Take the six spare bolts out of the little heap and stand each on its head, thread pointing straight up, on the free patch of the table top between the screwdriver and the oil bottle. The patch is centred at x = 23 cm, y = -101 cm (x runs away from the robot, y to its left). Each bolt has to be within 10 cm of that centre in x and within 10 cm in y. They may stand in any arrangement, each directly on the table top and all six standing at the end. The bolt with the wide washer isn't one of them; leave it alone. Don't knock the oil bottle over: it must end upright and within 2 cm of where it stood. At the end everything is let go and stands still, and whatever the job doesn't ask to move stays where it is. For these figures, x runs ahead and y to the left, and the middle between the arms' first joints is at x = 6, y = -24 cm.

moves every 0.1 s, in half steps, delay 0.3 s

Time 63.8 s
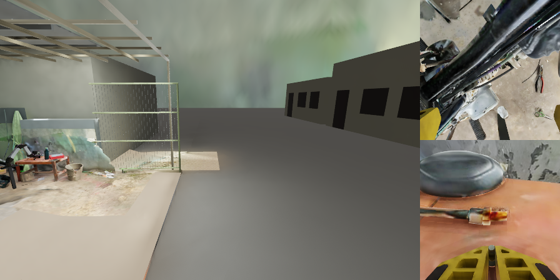C512 R000785999473535590596502528005 L000717923461590520545500589094

R504502512497502499500
R504502512
R504502512
R502502508
R502502508
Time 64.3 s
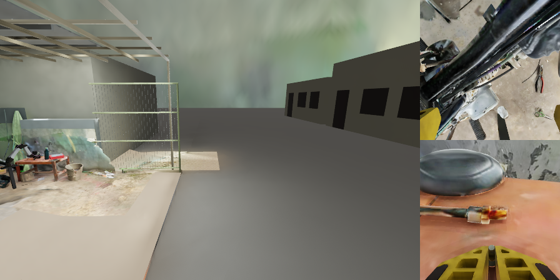C512 R000786999473535590596502528005 L000717923461590520545500589094

R504502507
R504502507
R501502506
R501502506
R502502508
R501502506
R502502508
R503502505
R503502505
R496472506510498497519
R492444506521496496519
R493442508521496496511
R496436513524496494500
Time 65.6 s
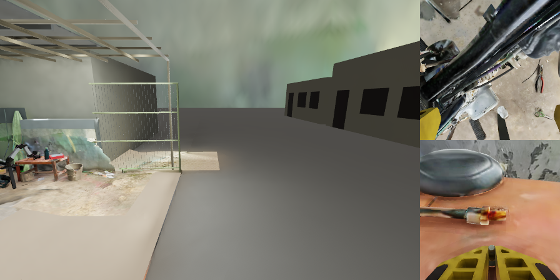C512 R000787999473535590596503528012 L000717923461590520545500589094

R499404512528496493500
R502372508536494491500
R499382503526490489500
R497408499514488488500
R478448491490478480500
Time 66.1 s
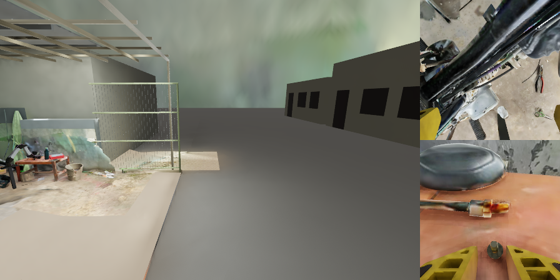C512 R000785999473535590596502528023 L000717923461590520545500589094

R454478481467470474500
R445484472450462463500
R444474465442458453500
R440492457437456447500
R442522444430456446500
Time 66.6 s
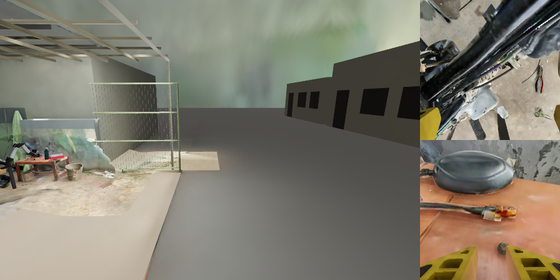C512 R000780999467549580592500538023 L000717923461590520545500589094

R446528438430458441500
R453520439433460438500
R456512439437460433500
R459504442442462431500
R462498443448462428500
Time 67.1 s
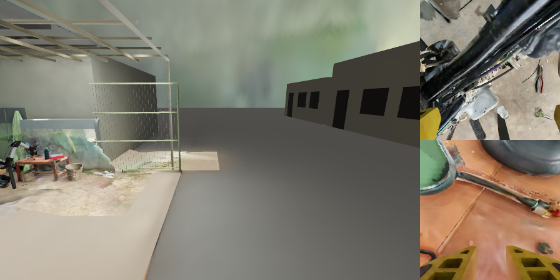C512 R000779999472584546578492562023 L000717923461590520545500589094

R466494446451464426500
R467492447456466422500
R467488452459466420500
R464486455467468422500
R460484462474470426500
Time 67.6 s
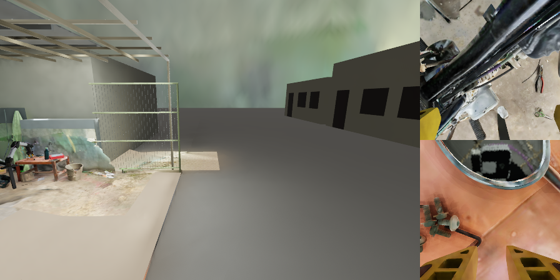C512 R000779999504599514556486582023 L000717923461590520545500589094

R468486472484478441500
R472488485492484457500
R491498491495492473500
R500506500497496486500
R513506503498500492500
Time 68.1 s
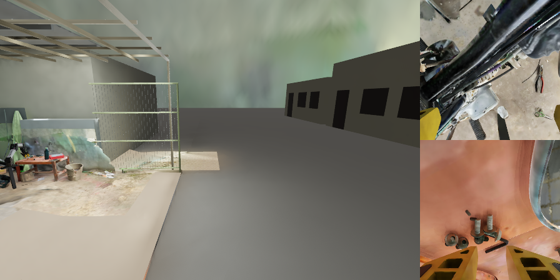C512 R000780999540592505530482594023 L000717923461590520545500589094

R512502505499502498500
R509494509
R508492507
R504494507
R503496505
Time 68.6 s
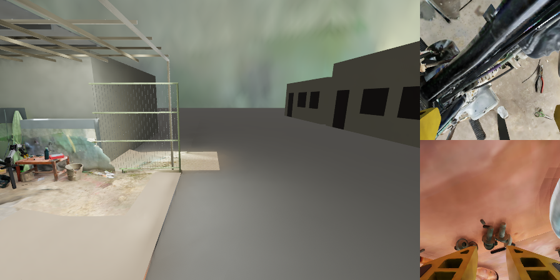C512 R000782999543590502529483594023 L000717923461590520545500589094

R503496505
R503496505
R503496505
R502496504
R503496505
R503496505
R502496504
R503496505
R503496505
R503500505500498496495
R503504505499496494495
R503510505498496492500
R504514504496496493500
R504518503497498495500
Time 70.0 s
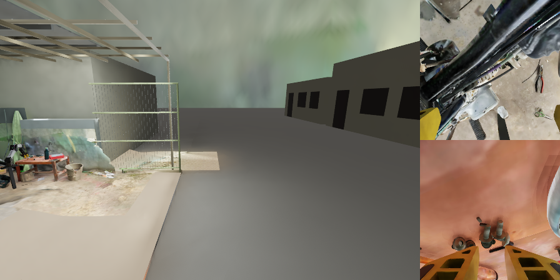C512 R000782999543590502530483594019 L000717923461590520545500589094

R502520499496498496500
R501520497496498496500
R501522497496498496500
R501508502499498498500
R500494504503500501500
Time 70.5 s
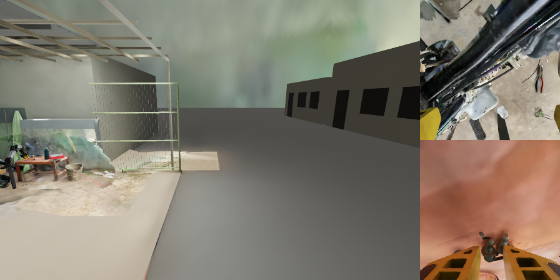C512 R000787999545589499529486595019 L000717923461590520545500589094

R500492504
R498494505
R500494504
R500494504
R498494505
R498494505
R500494504
R498494505
R498494505
R500494504
R498494505
R498494505
R500494504
R500504500500500500495
R502514495497500499495
R501514497497500499493
R502514499497500499494
R499508503500500500495
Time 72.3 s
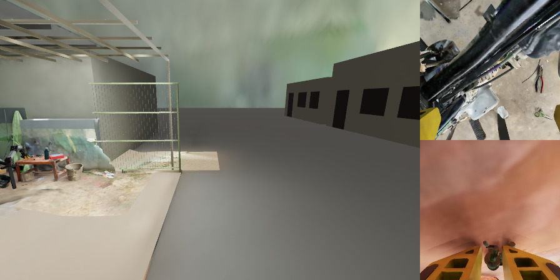C512 R000788999546589498529487595014 L000717923461590520545500589094

R497500504501500502495
R497502504501500502495
R499502503501500502495
R499502503
R499502503
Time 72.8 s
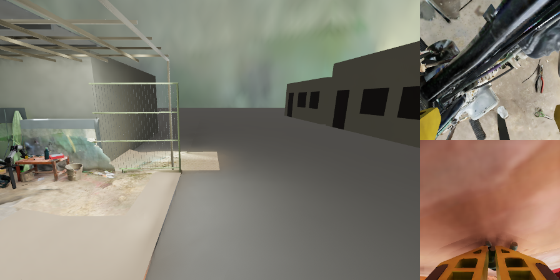C512 R000788999546589498529487595005 L000717923461590520545500589094

R499502503501500502506
R499502503
R497502504
R497502504
R497502504
R497502504
R497502504
R497502504
R497502504
R494456510512500505500
R488412517521498510500
R484396531531498520500
R478384545539498532500
R494402564544502552500
R510428578546504569500
R542444587551508582500
R556442597560510591500
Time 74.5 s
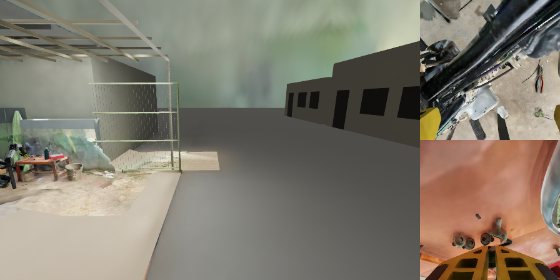C512 R000777999535593508532480592005 L000717923461590520545500589094

R563430602569510593500
R560414609580508592500
R559402607589508587500
R561394603596510584500
R567384596603512575500
